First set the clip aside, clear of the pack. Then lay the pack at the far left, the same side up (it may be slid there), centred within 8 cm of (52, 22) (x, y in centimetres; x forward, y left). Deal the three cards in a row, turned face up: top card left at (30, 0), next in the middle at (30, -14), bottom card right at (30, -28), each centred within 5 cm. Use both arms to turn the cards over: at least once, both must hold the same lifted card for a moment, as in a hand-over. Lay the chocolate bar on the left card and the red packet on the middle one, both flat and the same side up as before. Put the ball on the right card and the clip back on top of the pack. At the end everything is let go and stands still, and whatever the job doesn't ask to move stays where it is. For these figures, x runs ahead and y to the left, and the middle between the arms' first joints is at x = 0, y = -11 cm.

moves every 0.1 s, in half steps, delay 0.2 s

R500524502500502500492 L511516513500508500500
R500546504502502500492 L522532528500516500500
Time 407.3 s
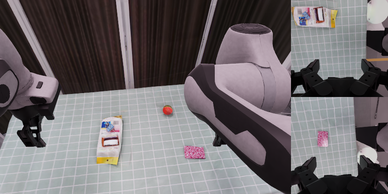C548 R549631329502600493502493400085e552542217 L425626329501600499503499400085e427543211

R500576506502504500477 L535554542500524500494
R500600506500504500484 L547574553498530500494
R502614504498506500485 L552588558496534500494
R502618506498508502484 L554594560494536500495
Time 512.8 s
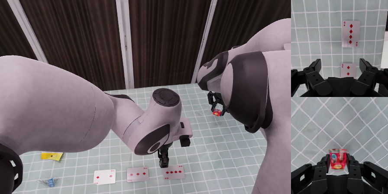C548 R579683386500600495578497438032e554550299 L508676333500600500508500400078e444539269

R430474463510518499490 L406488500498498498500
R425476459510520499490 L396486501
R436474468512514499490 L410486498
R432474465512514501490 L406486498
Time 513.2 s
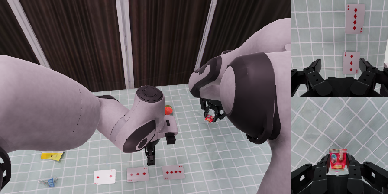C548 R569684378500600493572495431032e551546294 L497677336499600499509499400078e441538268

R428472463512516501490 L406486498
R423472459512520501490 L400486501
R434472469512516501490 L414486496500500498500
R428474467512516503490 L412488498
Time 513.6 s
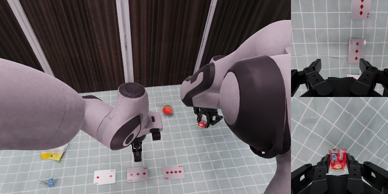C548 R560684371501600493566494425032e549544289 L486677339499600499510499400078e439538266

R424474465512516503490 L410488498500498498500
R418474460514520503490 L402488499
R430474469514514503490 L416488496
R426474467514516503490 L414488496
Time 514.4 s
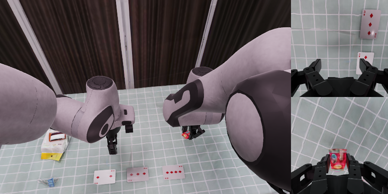C548 R540683357501600493551494414032e547539279 L463677346498600499511499401078e434537265

R426476467512516503490 L416490496500498496500
R416476460512520503490 L410490498
R430476469512514505490 L424490493
R426476467512516505490 L422490495
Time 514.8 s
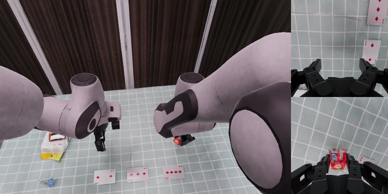C548 R531683350501600493543493410032e546538275 L452677350499600498513499401078e432537266

R426476467512518505490 L422490497
R418476462512520505490 L414490502
R430476471512516505490 L428490499
R426476467512516505490 L425492505500500496500
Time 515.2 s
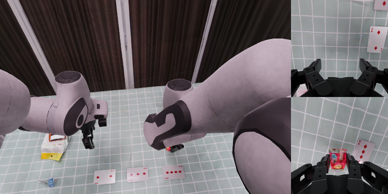C548 R521684343501600493535493407032e545537271 L440677352499600498514499401078e429537266

R424476467512518505490 L425492509
R416476460512520505490 L417492514
R430476469512514507490 L431496511
R428478467512514507490 L429500513498500498500
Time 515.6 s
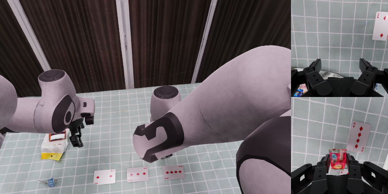C548 R511683337502600494526493404032e543537269 L429676354499600499515499401078e427537267

R426478467512518507490 L427504513
R416478460512522507490 L419506519
R428478469512516507490 L431506513
R430490471509516509490 L427512515496502498500
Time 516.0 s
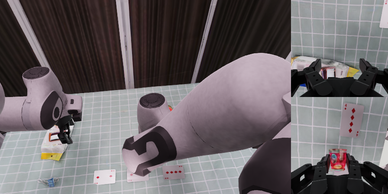C548 R501684330502600495518494402032e542536266 L418675357499600501516501401078e425537268

R436504474509516509490 L425518515
R441510478509516509490 L429520513496502496500
R451528487507512509490 L443534510496502496500
R460540495506508506490 L461544507496502496500
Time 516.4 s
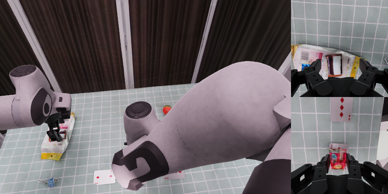C548 R494684324502600496511496401032e540537266 L407676360499600501517501401078e423538272

R470546504506504506490 L480548505
R473542510506502506490 L492544503
R475536514506500506490 L496538502
R475528516506500506490 L498530500
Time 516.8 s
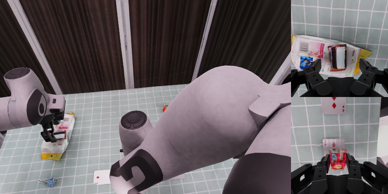C548 R491690321501600497508497400032e537538269 L402682361498600499517499401078e421541277

R475520518506500506490 L498522500
R475516520506502506490 L498518498
R474514522506502506490 L498518498
R474512524508502507490 L500518498
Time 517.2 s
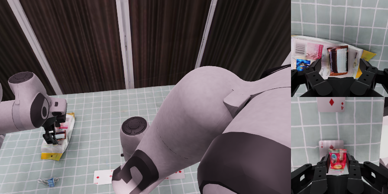C548 R492695320501600496508496400032e534540274 L402686361498600499516499401078e421542281

R474512526508500507490 L500518498
R474508526508500507490 L500514498
R474504526506500506490 L500508498500502494500
R472500526506500506490 L500504498500502494500
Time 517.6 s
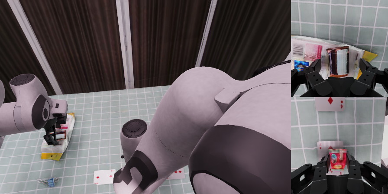C548 R492697320501600496508496400032e532540276 L402688361498600499516499401078e420543283

R472498526506500506490 L500502498500500494500
R472496526506500506490 L500502498500500494500
R474496524506500506490 L500502498500500494500
R474496524506500506490 L500502498500500494500
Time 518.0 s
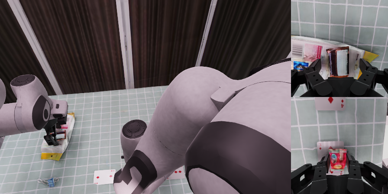C548 R491697320501600496508496400032e532541276 L402689361498600499516499401078e420543283

R474496524506500506490 L500502498500500494500
R474496524506500506490 L500502498500500494500
R474496524506500506490
R479498521506500506490 L502502498
R485500513 L506502498
R492502503 L506502498
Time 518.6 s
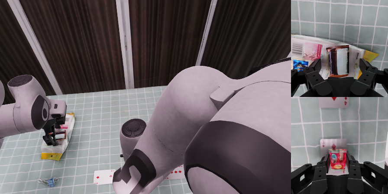C548 R489697323499600498508498400032e532541277 L401689361500600499516499401078e420543283

R496500500 L506500500
hold
R496498500
R496498500
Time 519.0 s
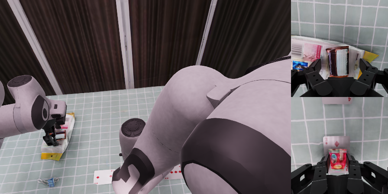C548 R489697323499600499508499400032e531542278 L402689361500600499516499401078e420543283

hold
hold
hold
hold
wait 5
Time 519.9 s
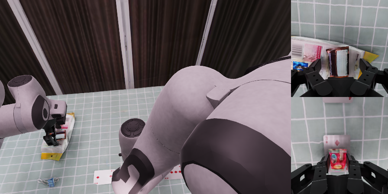C548 R488697323498600499509499400032e531542278 L402689361500600499516499401078e420543283

R502500500500502500531 L500500498500500500460
R502500500500502500531 L500500498500500500460
R502500500500502500531 L500500498500500500460
R502500500500502500520 L500500498500500500464
R502500500500502500508 L500500498500500500478
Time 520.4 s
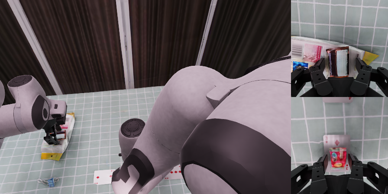C548 R488697323498600499509499400055e531542278 L402689361500600499516499401049e420543283

L500500498500500500484
L500500498500500500484
L500500498500500500484
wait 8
R500474498
R500448498
R505408510 L500474498
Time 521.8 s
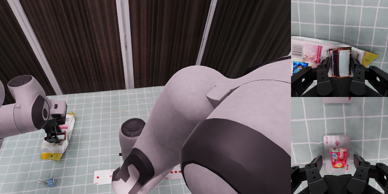C548 R488697323498600499507499400062e532541276 L402689361500600499516499401043e420543283

R514370523 L502448498
R527378548 L521434483
R539400569 L538422469500502500490
R555434582 L555418456
